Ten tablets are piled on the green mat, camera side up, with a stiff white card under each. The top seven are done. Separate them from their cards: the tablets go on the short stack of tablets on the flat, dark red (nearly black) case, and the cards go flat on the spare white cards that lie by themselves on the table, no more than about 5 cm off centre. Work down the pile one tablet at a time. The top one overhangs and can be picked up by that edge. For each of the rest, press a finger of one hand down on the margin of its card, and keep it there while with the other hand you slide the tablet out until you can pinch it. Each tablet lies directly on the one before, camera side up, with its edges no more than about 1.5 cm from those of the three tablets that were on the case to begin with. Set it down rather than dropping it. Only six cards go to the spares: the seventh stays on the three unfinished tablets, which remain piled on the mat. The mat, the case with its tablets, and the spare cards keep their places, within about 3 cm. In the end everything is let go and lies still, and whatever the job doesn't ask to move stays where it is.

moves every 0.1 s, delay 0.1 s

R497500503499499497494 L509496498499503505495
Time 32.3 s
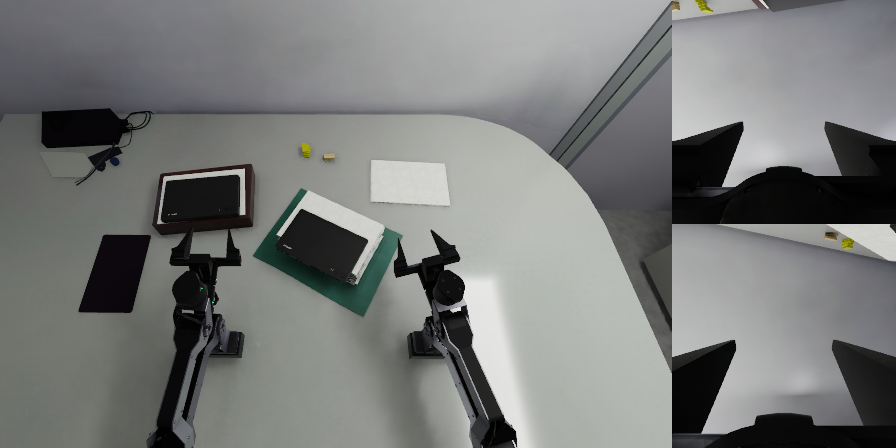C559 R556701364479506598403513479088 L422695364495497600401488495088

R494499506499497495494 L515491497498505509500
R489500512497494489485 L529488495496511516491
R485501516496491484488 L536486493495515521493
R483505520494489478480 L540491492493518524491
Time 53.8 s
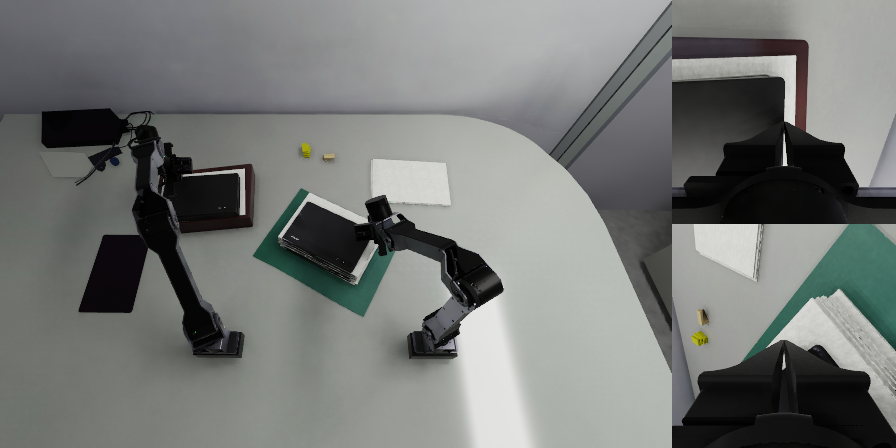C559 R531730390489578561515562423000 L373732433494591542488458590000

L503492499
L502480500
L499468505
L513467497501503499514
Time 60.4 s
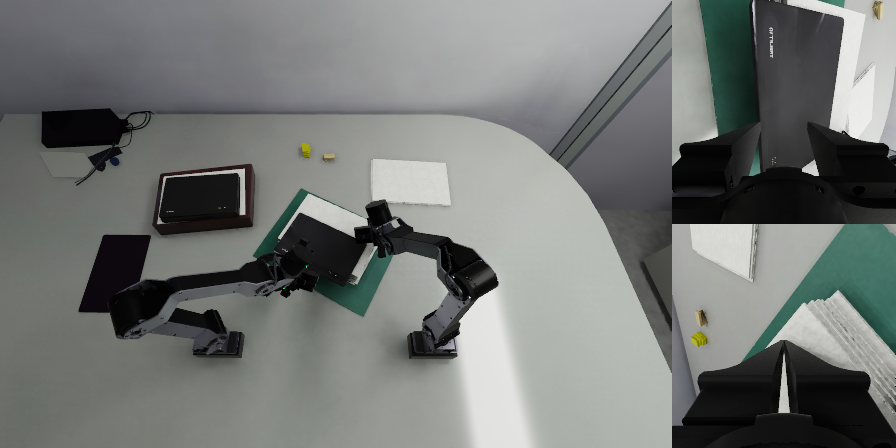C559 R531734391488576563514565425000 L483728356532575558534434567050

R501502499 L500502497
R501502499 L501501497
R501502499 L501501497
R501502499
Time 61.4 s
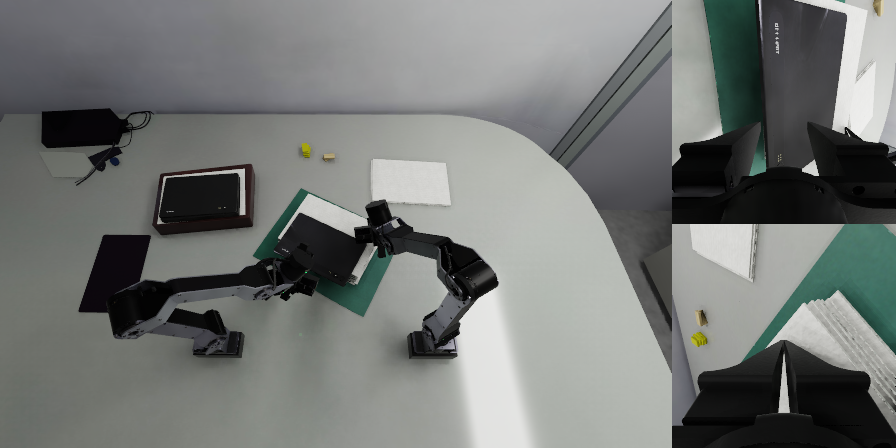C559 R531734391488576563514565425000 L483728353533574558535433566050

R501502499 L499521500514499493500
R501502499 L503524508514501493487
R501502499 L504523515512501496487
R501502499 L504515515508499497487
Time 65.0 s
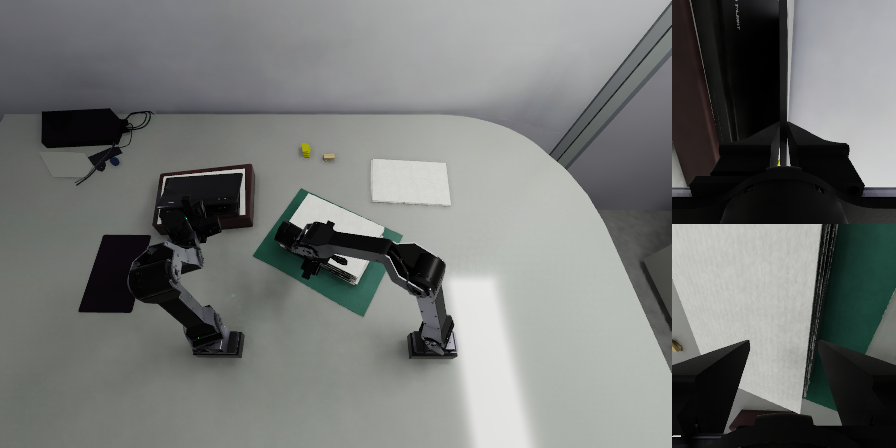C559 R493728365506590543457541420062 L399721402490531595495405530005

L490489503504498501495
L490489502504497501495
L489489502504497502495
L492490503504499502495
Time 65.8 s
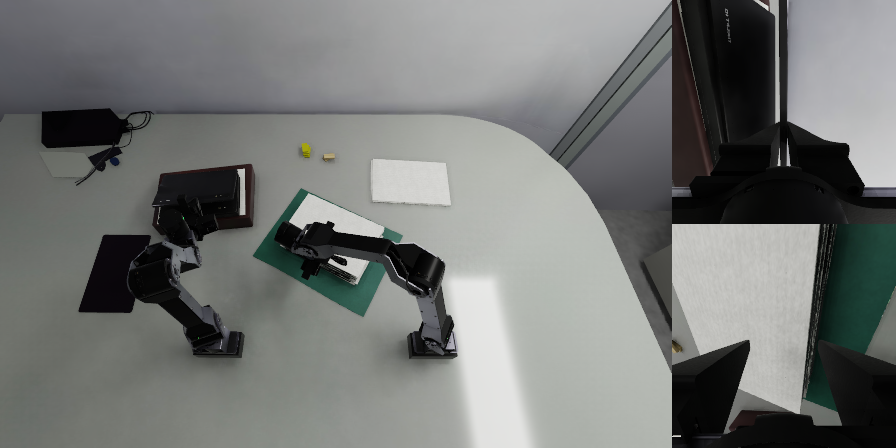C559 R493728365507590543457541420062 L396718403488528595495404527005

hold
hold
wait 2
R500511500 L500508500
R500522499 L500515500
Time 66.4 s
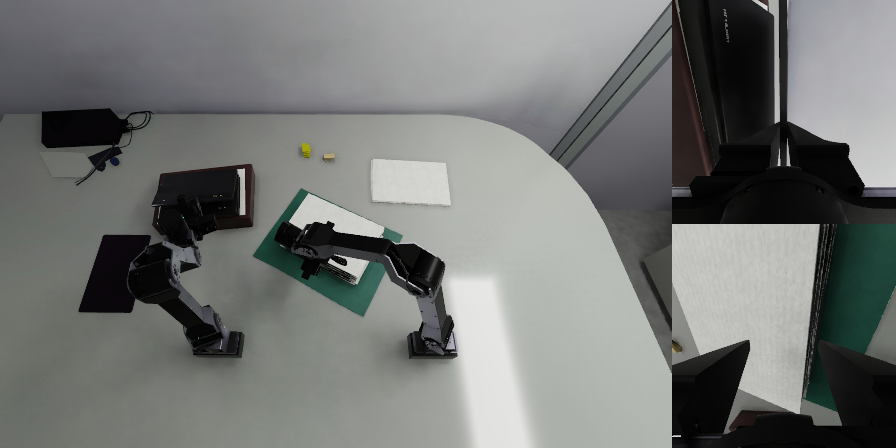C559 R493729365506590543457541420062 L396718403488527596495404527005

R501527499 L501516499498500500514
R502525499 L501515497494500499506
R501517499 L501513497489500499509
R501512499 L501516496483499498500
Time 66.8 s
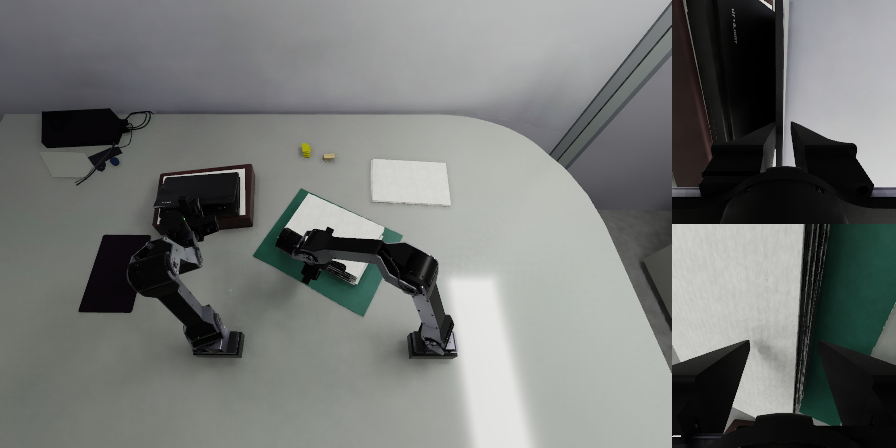C559 R493738365507590542457541420062 L396722403488532594495405531014

R498506495 L502515496481500497509
R496505490 L503514497481500497506
R493505484 L504514497482500498506
R493505482 L504514496484501499500
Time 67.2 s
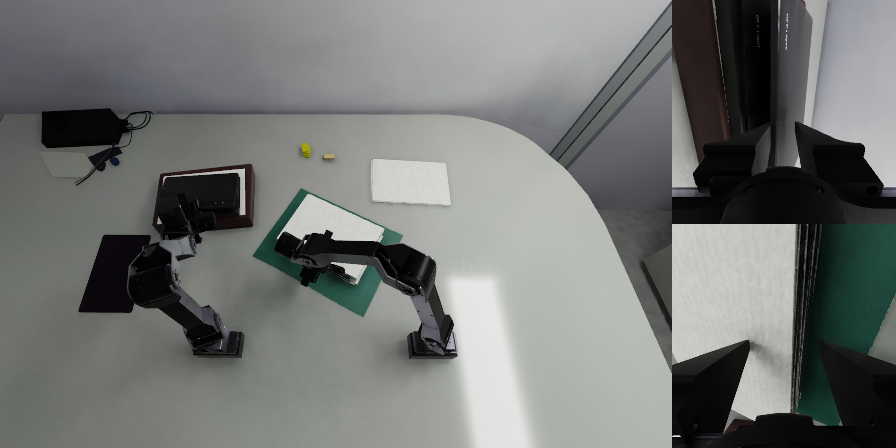C559 R491738362506590544456542421063 L394725402488553584491415552025

R494504484 L507511492490502499500
R496504487 L508509488495501499500
R498502492 L509510480496501499500
R500500495 L510512475495501499500
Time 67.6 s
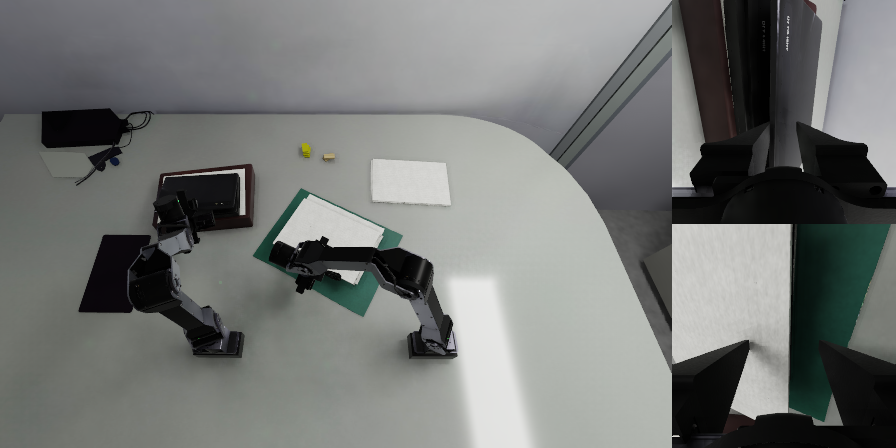C559 R489738358505590544456542420064 L395725400488556582491417555027

R502498500507500494490 L509508476495501499500
R504497503515500490490 L507502479496501499500
R503499503522499487480 L505498480495501499500
R503500506525500486485 L504497481494500498500
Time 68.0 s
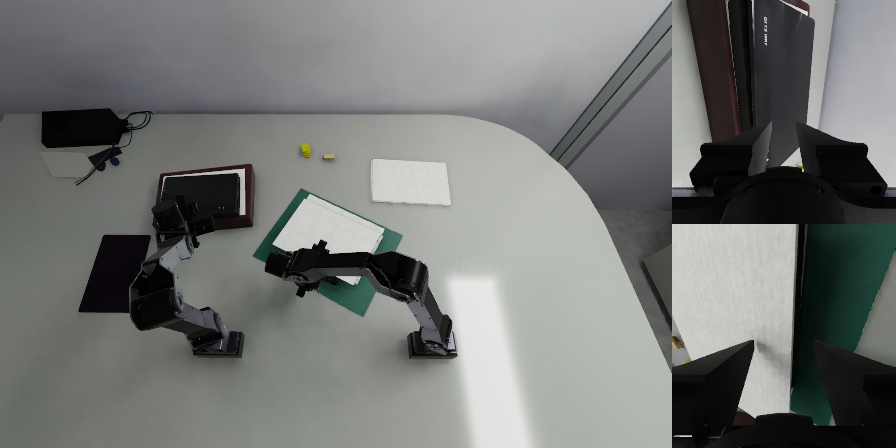C559 R490737360516578560461561431047 L396720394488555583493416554027

R503501505525499485480 L504497485494500498500
R503501504524499485486 L504500488494500498500
R502494502518500488482 L503506491495500498500
R500489500513500490488 L502512493495500498500
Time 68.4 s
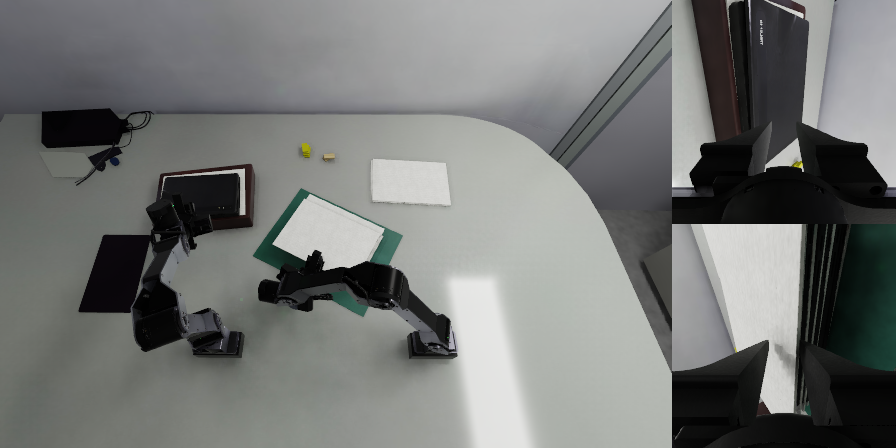C559 R492736361528550582476586456022 L397714392488555583492416554027

R499482501512500493488 L502516493494500498500
R497480501511499494493 L503516493494500498500
R499480502510499494488 L503516493494500498500
R500480503510500494491 L503516493494500498500
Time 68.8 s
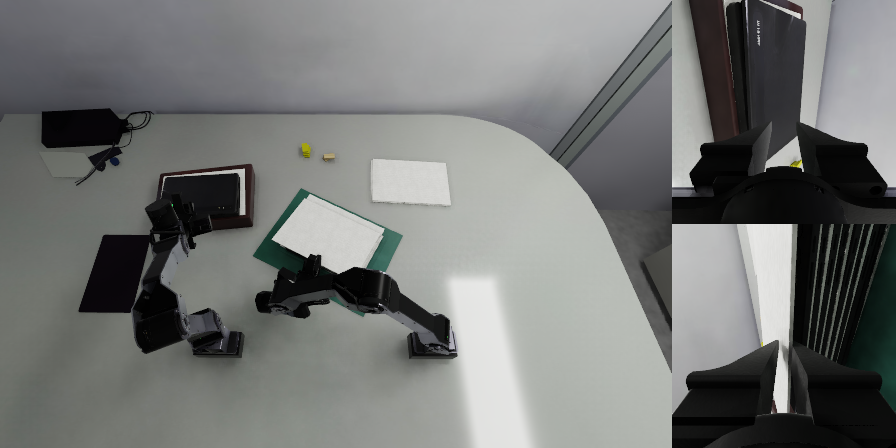C559 R492728362531532589484595471005 L397715391489556582492417555027

R500481502506501497500 L502512495496500499500
R500481502 L501507497
R499479502 L501506497
R499477502 L501504498
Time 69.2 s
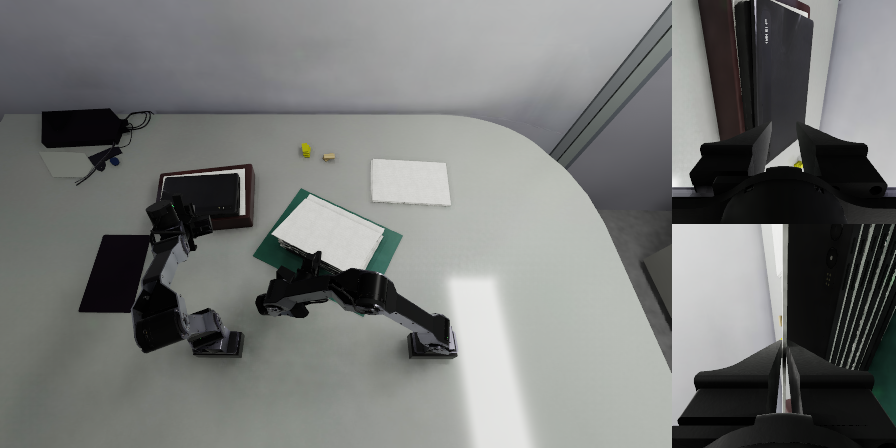C559 R492722362533527590487596476003 L397717391489557581491418557027

R499485502 L500502499
R500492501
R501496501
R501497501
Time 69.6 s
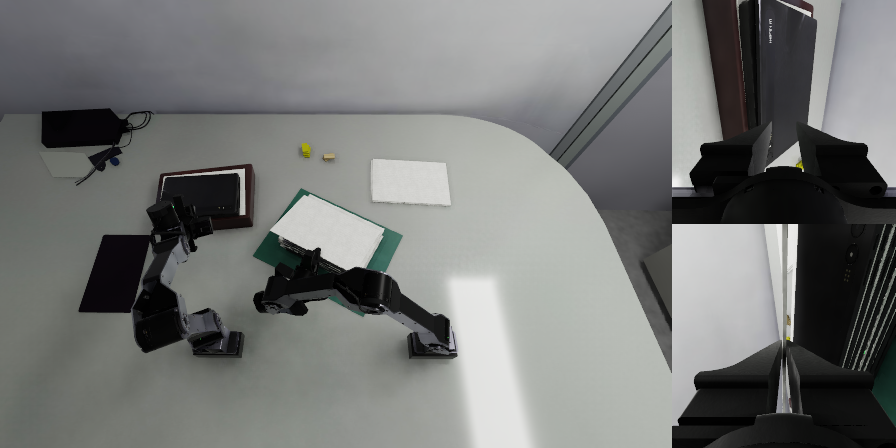C559 R492719362533527590486596476003 L397717390489558581491419557027

R500497502
R500497501
R500498501
R500498501
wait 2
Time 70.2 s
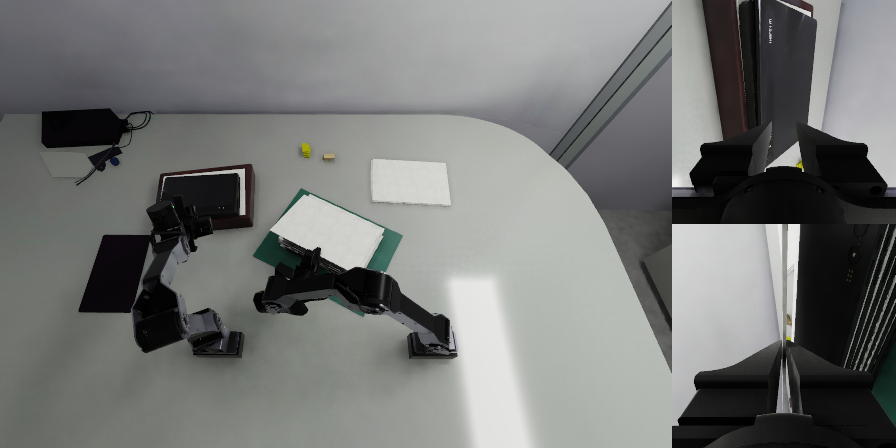C559 R492718362533527591486596476003 L397717390489558581491419557027

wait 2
R509498502499499500498
R519495503499498500499
R529494508500498501498
R534496511500497500498
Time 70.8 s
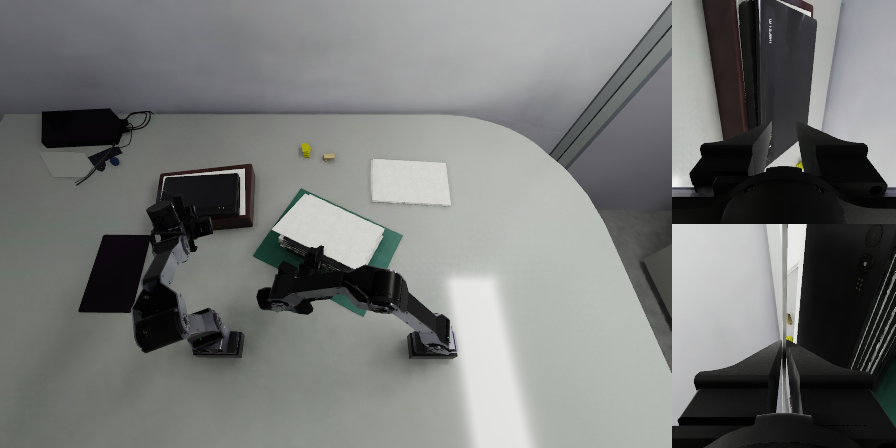C559 R495716363530528591488596475003 L397717390489558581491419557027

R535497514500498501498
R534498514500498502498
R531500515
R530501514500499502498
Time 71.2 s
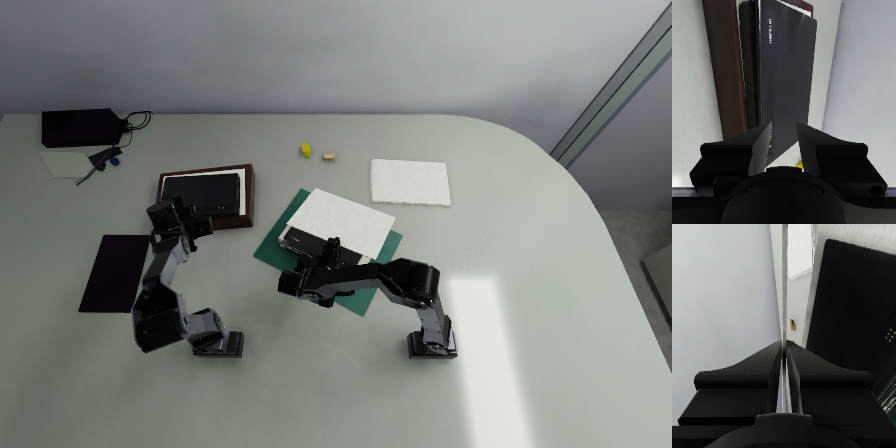C559 R506714369526528592490596474003 L397717390489558581491419557027

R529502516499498501499
R529502517499497502499
R532503519499497503499
R535504521499497502499
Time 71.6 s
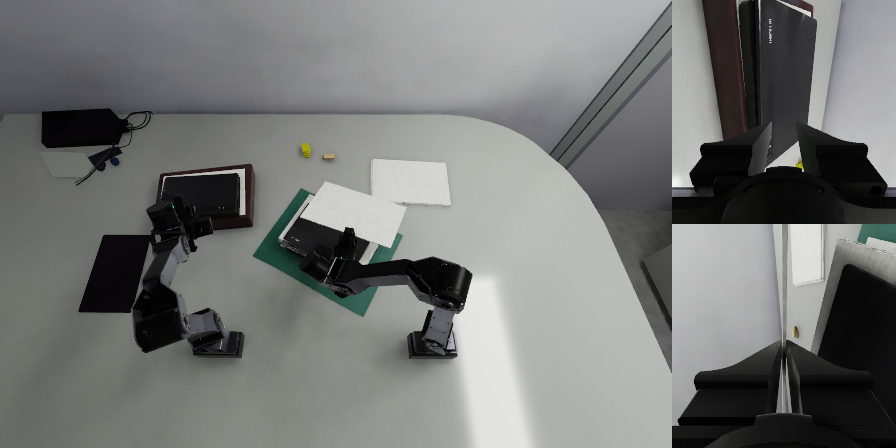C559 R518713377521529593491596472003 L397717390489558581491419557027

R542505529499497502499
R547505535499496502499
R553507541499495502498
R555508544499494502499
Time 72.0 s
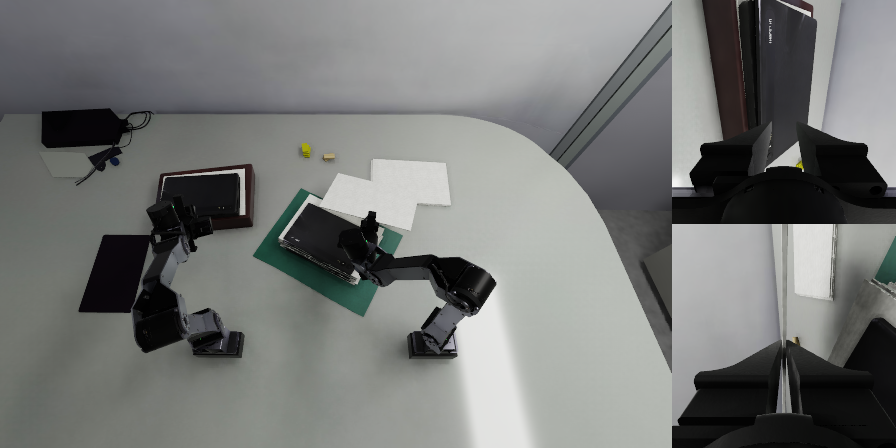C559 R531715390514531594493595469003 L397717390489558581491419557027

R557510546499495502499
R555513547499495501498
R553517548498495500499
R551516551499494501498
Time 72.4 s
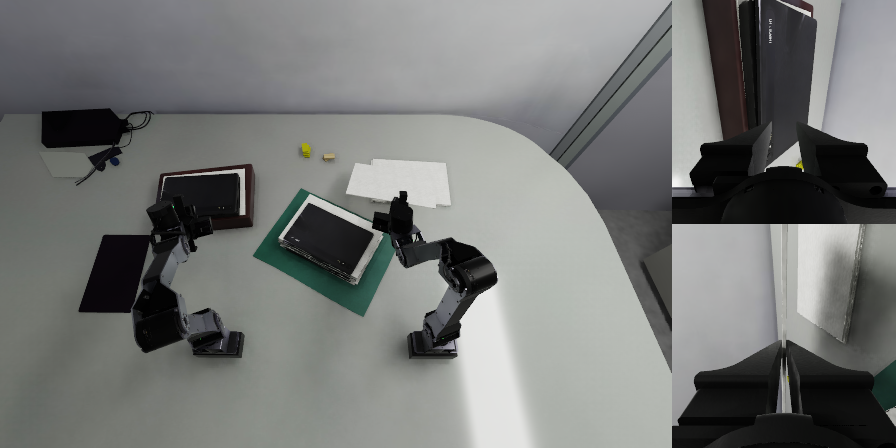C559 R552719408504534594495594466003 L397717390489558581491419557027

R548520551499493502498
R547525551499493501498
R535532538499494501498
R524535527500495501498
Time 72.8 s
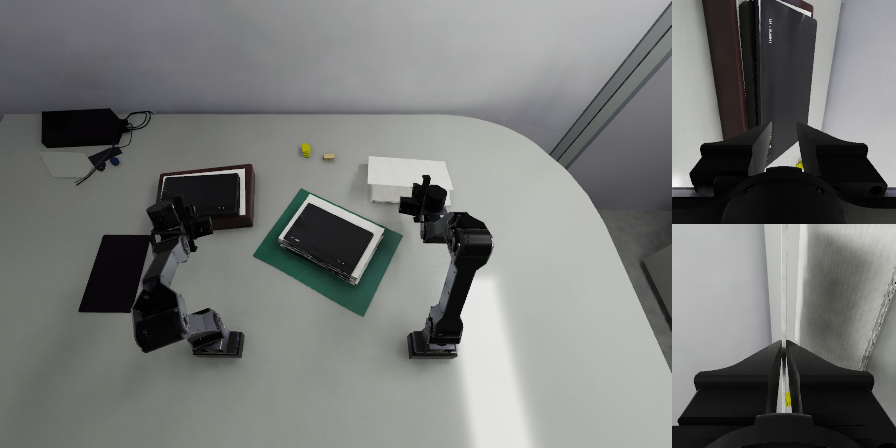C559 R572729429493536593497593464003 L397717390489558581491419557027

R509527512498496501514
R502518504496499501508
R499513499492499501512
R499516496487499501506
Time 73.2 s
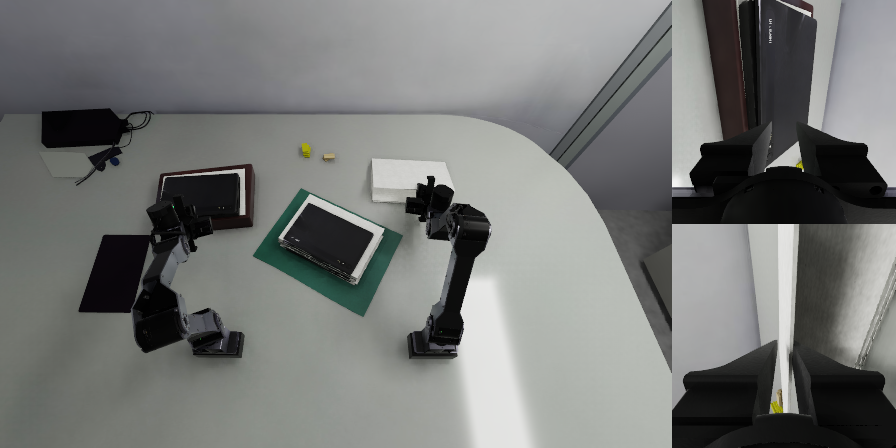C559 R574738432490542590497591458013 L397717390489558581491419557027

R499519495485499501511 L510497498497502499505
R500516497486500501508 L519493496494504498505
R500515498487500501508 L539488497490508497512
R499514498488499501505 L556482500488512495510
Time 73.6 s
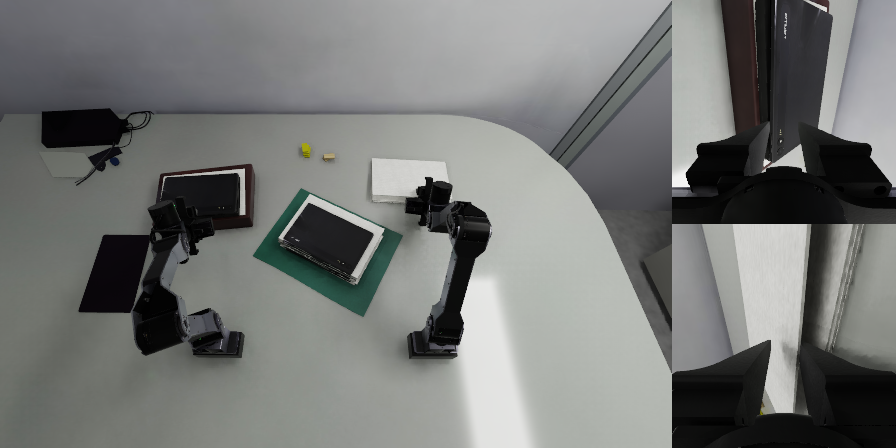C559 R574746429489560579497580440026 L403718387494567574491426567035

R499508495494500500500 L569484502485515493514
R499502490 L573487503483516493509
R499502482 L577492504481517493513
R498502477 L576496504480517493509
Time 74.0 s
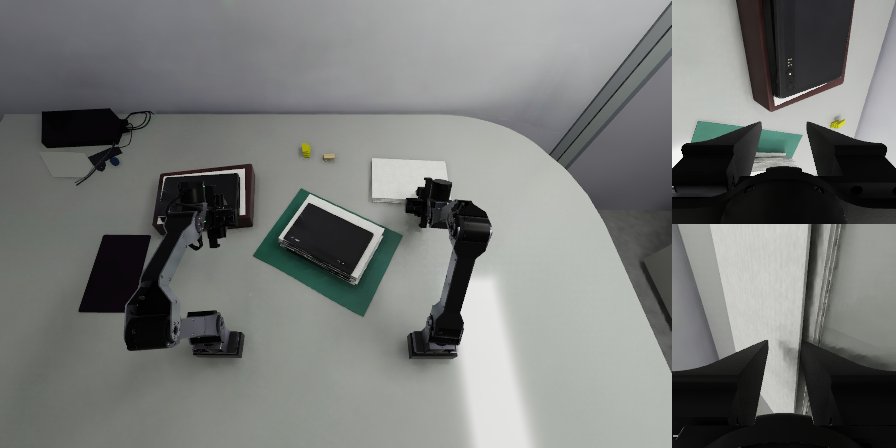C559 R574747426490564576497576435028 L429714387514583554498446584053

R496488479 L577499506480518492512
R495474482 L577501506480517492508
R486460475499499500493 L577505505479517492512
R477455466499498500493 L577507505479517492509
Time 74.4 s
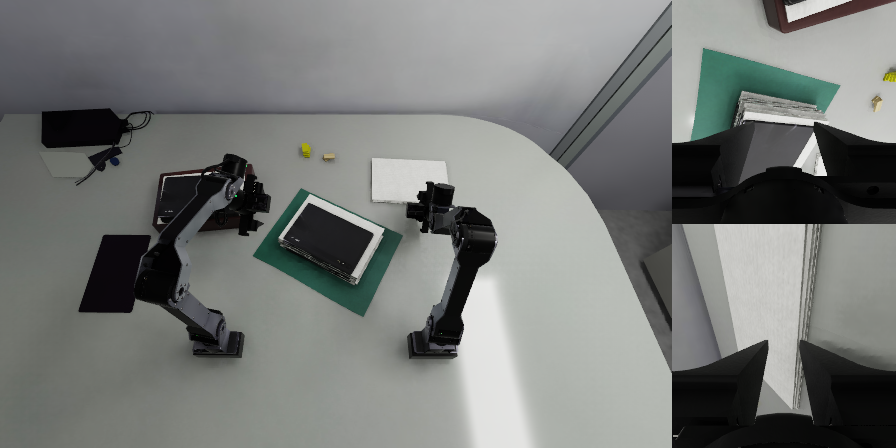C559 R573741420490564576497576435027 L453715388530591527511469594066

R463461457496495499487 L575510505480516492513
R458468453493495497490 L575513505480516492509
R449482453492494496489 L570516504481516493509
R444490456492493496493 L566518504483515494505
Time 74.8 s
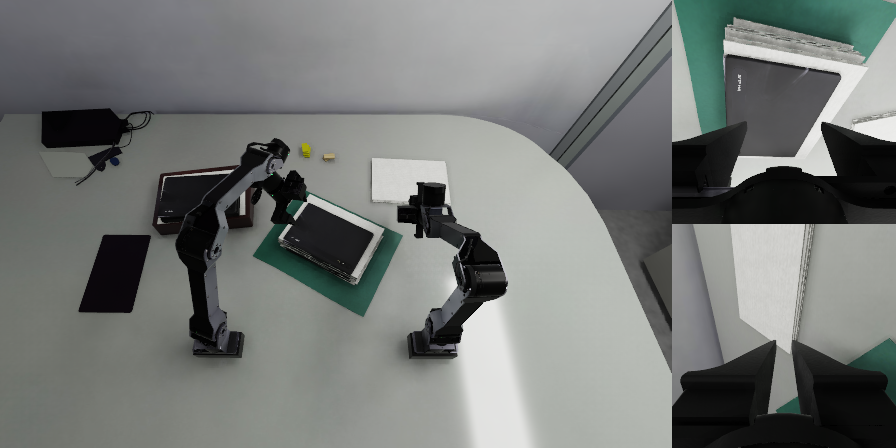C559 R557724402490569571505572431009 L483721390544589488530498595083

R442507464492493496492 L556519502486513494500
R444517473493494496500 L549520500488511495500
R455522484494495498500 L536517499492508496500
R467524491495496499500 L529515498495507497500
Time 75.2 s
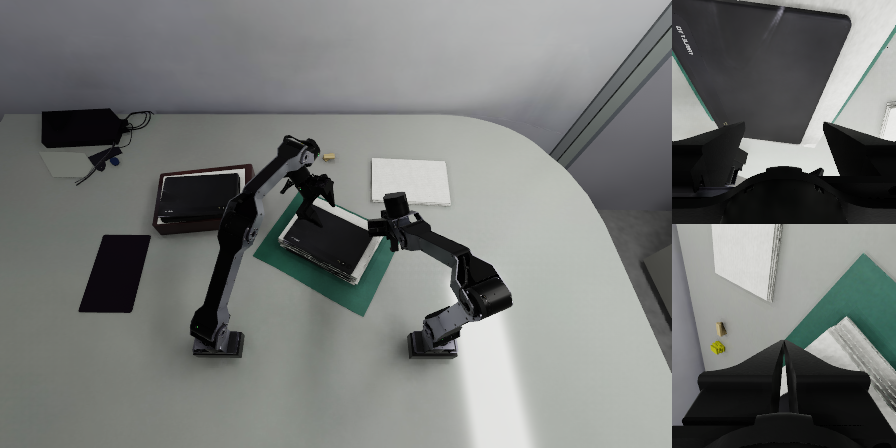C559 R536729391488576563514565425000 L499729392547581466542513590085

R484515498 L518507496498505498500
R492506499 L512500496500503499500
R498501501 L509497495
R498500501 L508497495
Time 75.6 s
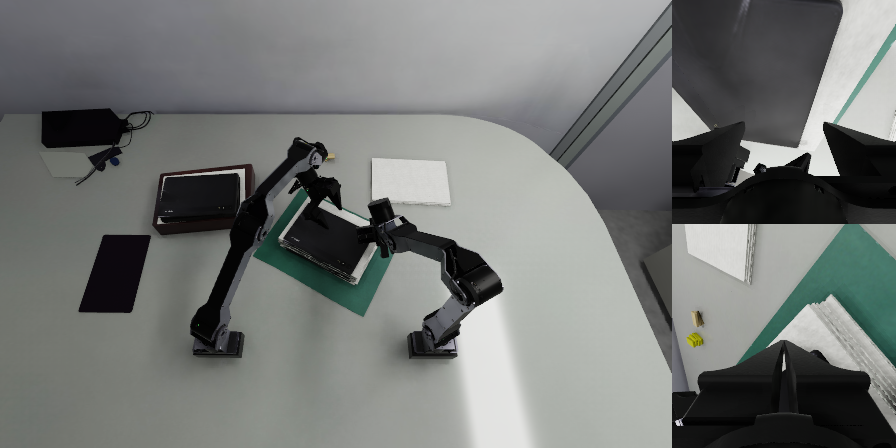C559 R533733390488578561516562423000 L502731392547580463545514588085

R498500500 L508498494
R498501500 L508498494
R498501500 L506499495
L503499497
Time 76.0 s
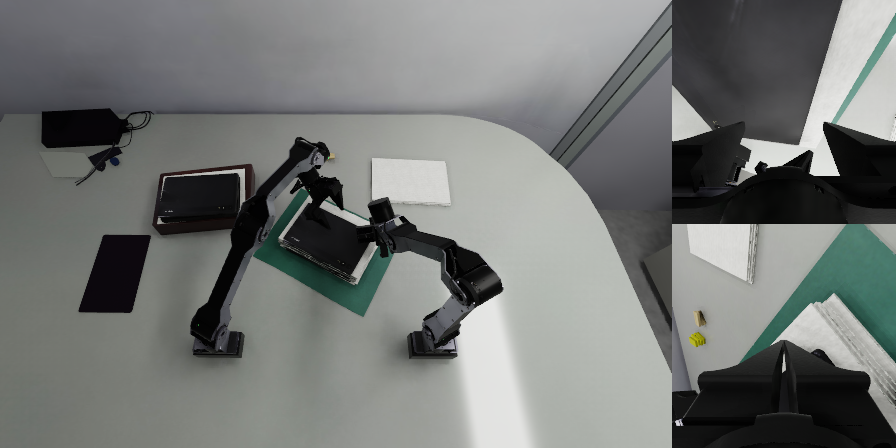C559 R532732390488578561515563424000 L503730391547580462546514588085

hold
hold
R500510498500501500500 L502507499
R500518497 L503514498500502500500
R501519496 L501514497
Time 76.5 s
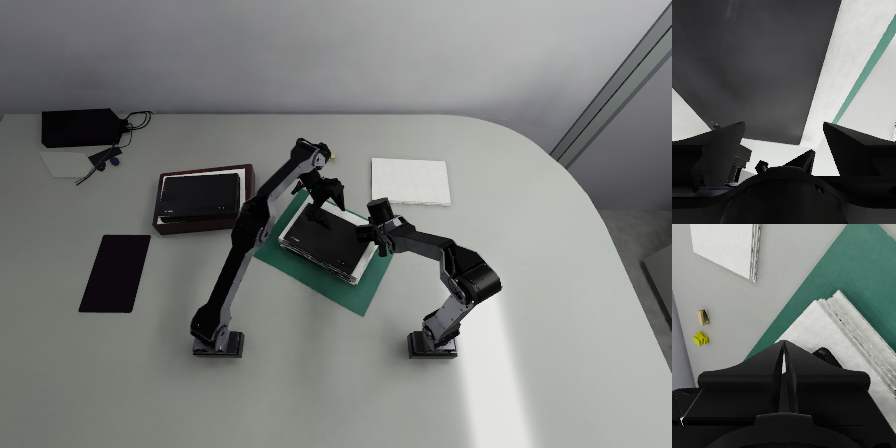C559 R531734391487577563514564425000 L504732391547580462547514587085

R503515496 L500510498
R502506499 L496507494
R502505498 L494503491
R502505497 L491500486
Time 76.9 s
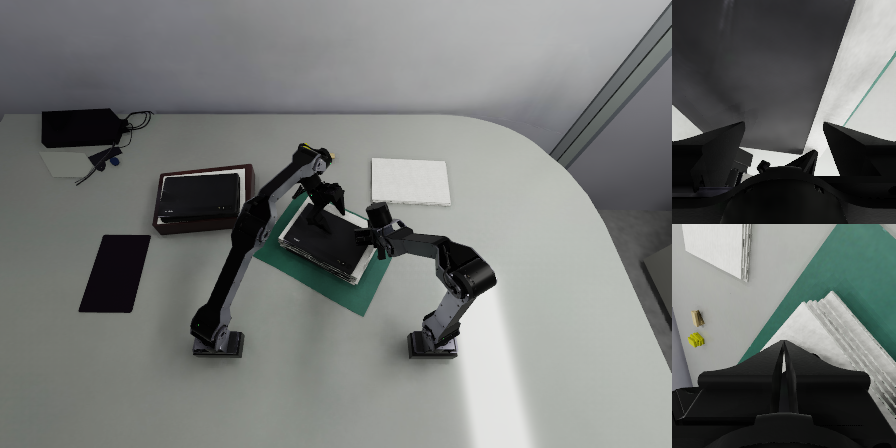C559 R531736391487576563514564425000 L503735389546580461547514587085

R502505497 L490499484
R502504497 L489500482499500501500
R503504497 L488500480497500502500
R503504497 L489501482497500502500
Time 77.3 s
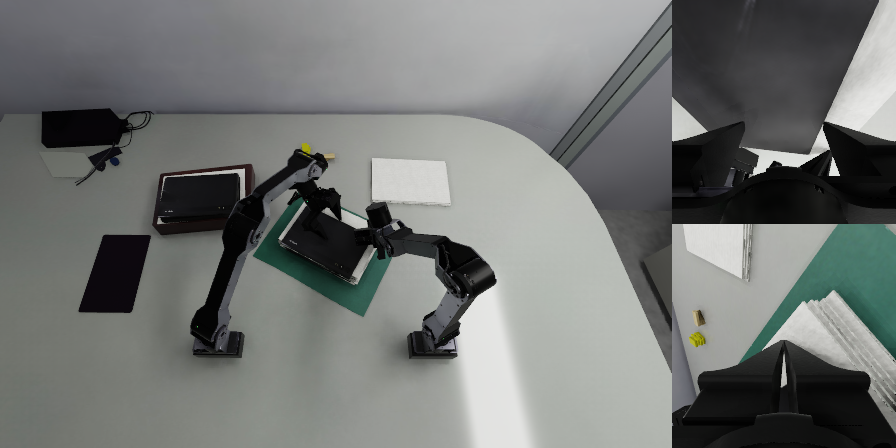C559 R531736391487576563514565425000 L500735383546580462547514587085

R502504498 L490501485
R502503498 L494501491
R502503498 L496501495
R502503498 L499492501
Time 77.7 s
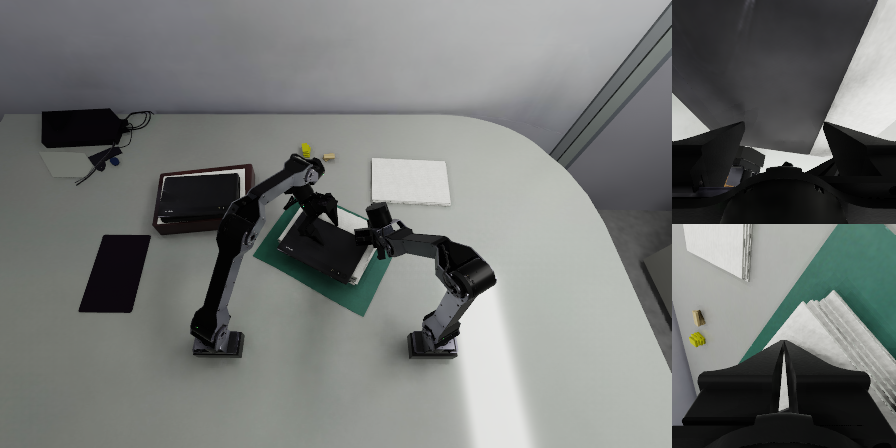C559 R531736391487576564514565425000 L498735380546580461547515587085

R502503498 L501484504
R502503498 L494480496513498501493
R501503498 L487480488526496502492
R501503498 L479481468532495503486
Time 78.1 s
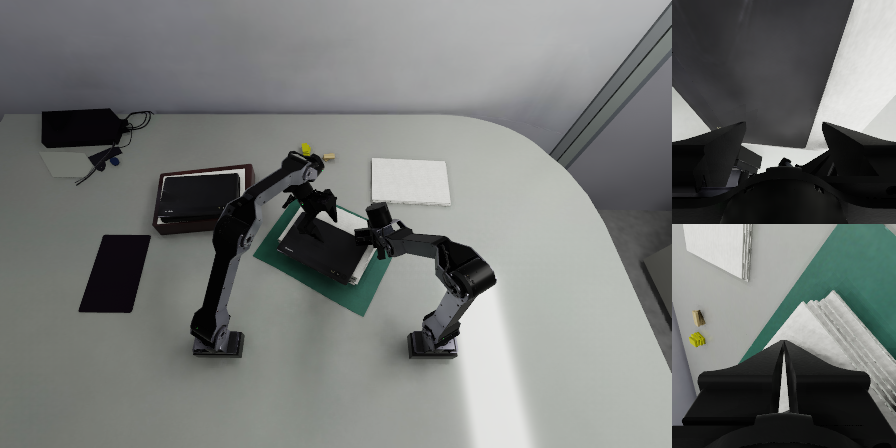C559 R531737391487576564514565425000 L497728379545586476545502590079

R501502498 L476488457535494504489
R501502498 L473496453537493505486
R502502498 L472500450540493505490
R502502498 L474507453539493504488
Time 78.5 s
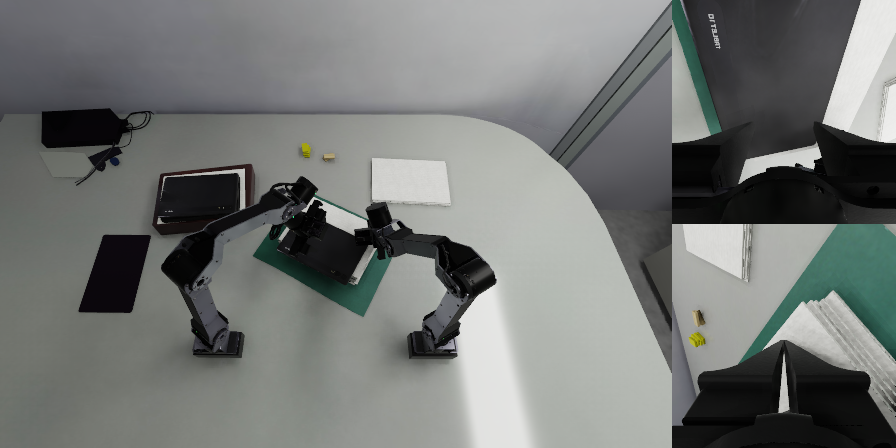C559 R531737391487576564514565425000 L491725369540590514539469587062

R501502498 L477513457537494503492
R501502498 L483519468525497503494
R501502498 L489520480515499503500
R501502498 L494512493507498501500
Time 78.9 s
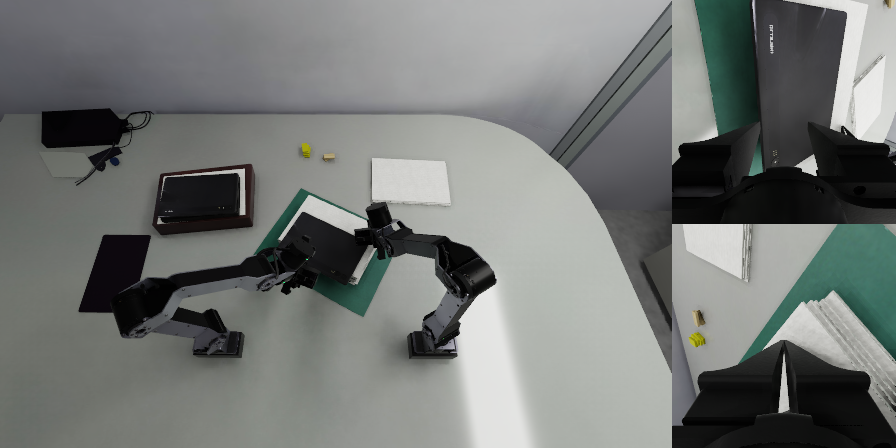C559 R531737391487576564514565425000 L483729356533576556536435567050

R501502498 L498505497
R502502498
R502502498
R501502498
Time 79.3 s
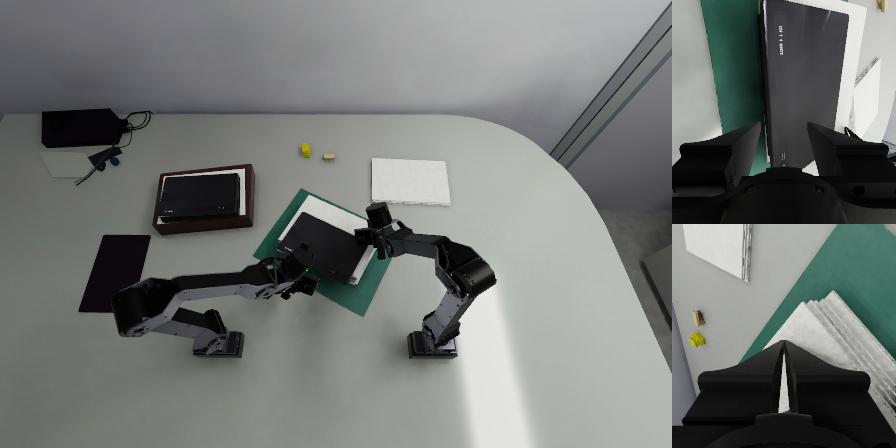C559 R531737391487576563514565425000 L484730355533575557536434566050

R501502498
R501502498
R501502498
R501502498
R501502498 L501510500507499496500
R501502498 L501521499514499493500
R502502498 L503526504514501494487
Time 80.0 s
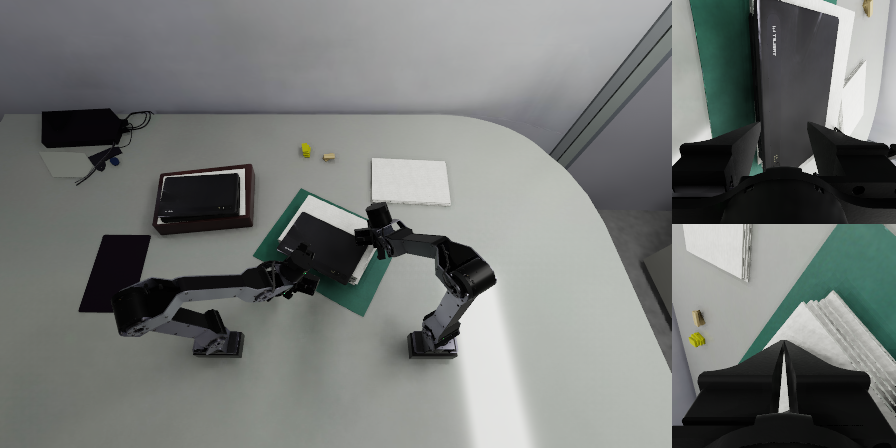C559 R531737391487576564514565425000 L485730357536567564530426560050

R502502498 L505524512512501496487
R501502498 L505516514508500498487
R501502498 L502511511504499499493
R501501498 L498500507507499497484
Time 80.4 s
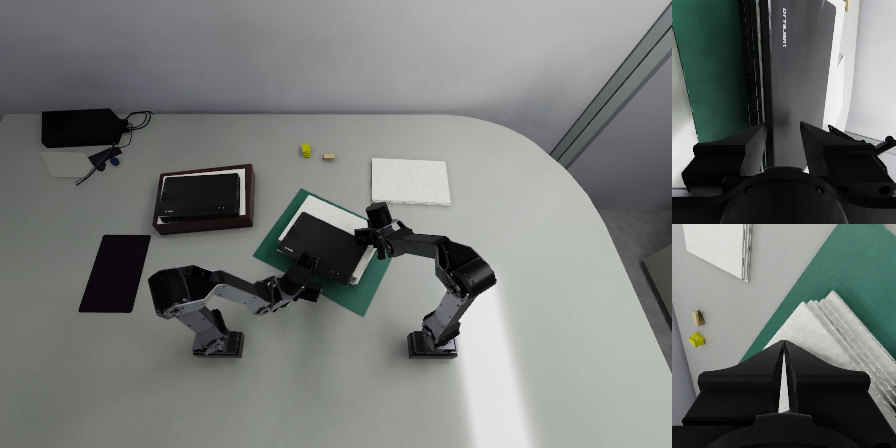C559 R531737391487576564514565425000 L489737360543554573525416548032

R501500498 L495491505511499495487
L495486503513499494484
L498482502514499493490
R500496499 L502481501513500493484
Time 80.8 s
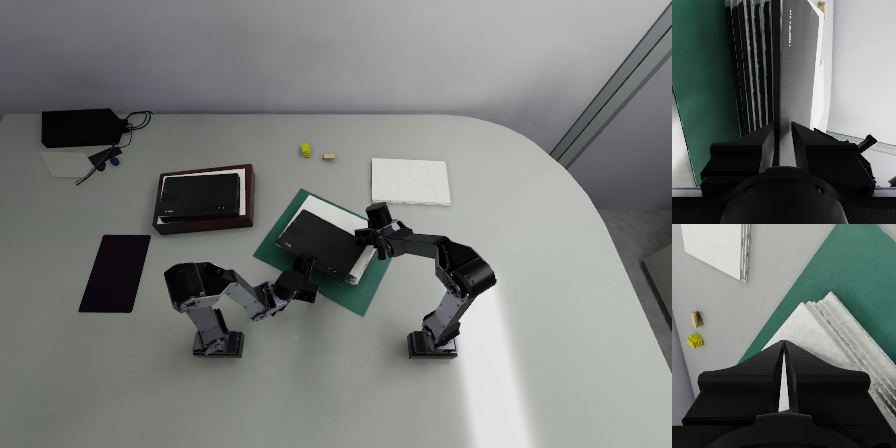C559 R532737391487577563514564425000 L486733362544538581517407533011

R500492500 L503482501511501494488
R501483501 L502488501506501497494
R502474503 L501491500502500499495
R499476507503500502500 L501484500501499499495
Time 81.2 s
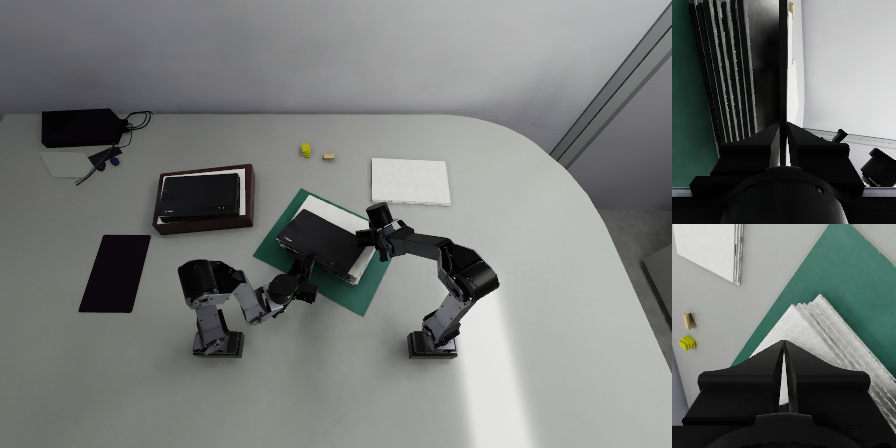C559 R534736387491581558516559421000 L487728362546528584513404525005

R496480511505500503500 L501476500501498499495
R493483512506500503500 L499464502502496498495
R494485511506500503500 L498454504502494497495
R494485511506499503500 L482448513503488494495
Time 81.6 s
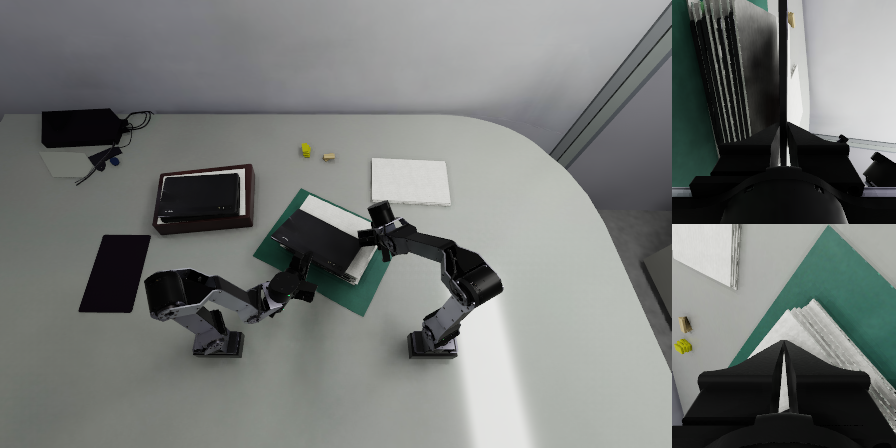C559 R535735387491581558516558420000 L484722362540532586518406528005

R494485511506499504500 L467447520504485493495
R495488508504500503500 L449460528504483494495
R497493506503500502500 L436472533504482495495
R493486500500504502514 L431484532503485496495
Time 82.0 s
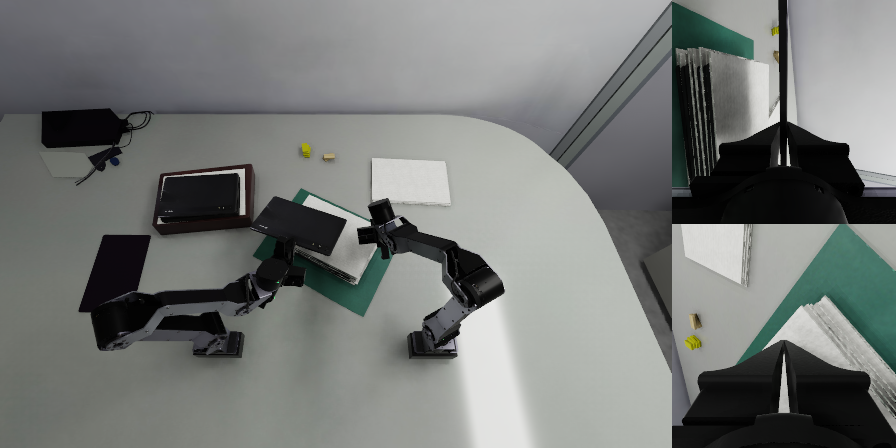C559 R533732389489579561515561423000 L468710369525530592509405528005

R488478494497509503511 L430490531503486497495
R471475485496512503519 L430491530504486498495
R458478479495514504511 L431490530504487499495
R451487474494513504516 L431490530505487498495
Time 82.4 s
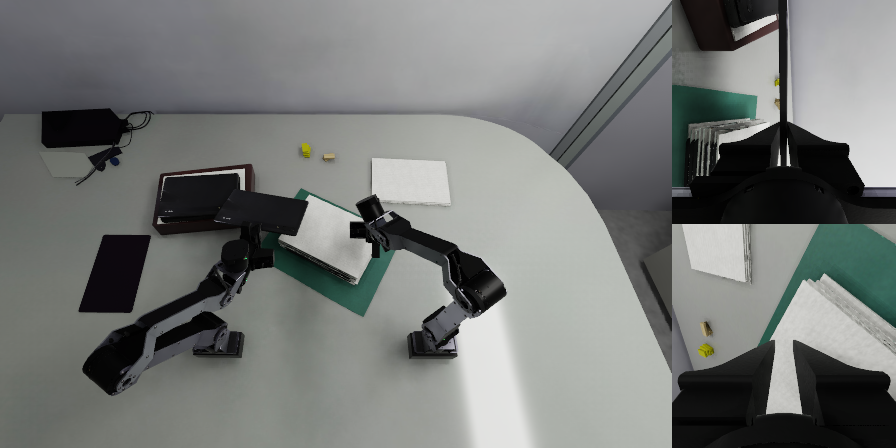C559 R525724384496582558496557418021 L442712379512532594504405532005

R451493474494513503511 L429489532506487498495
R450501471493513503516 L428493532505488500495
R448505471493514503512 L427494533505488501495
R452512473493514503519 L430495535505488501495
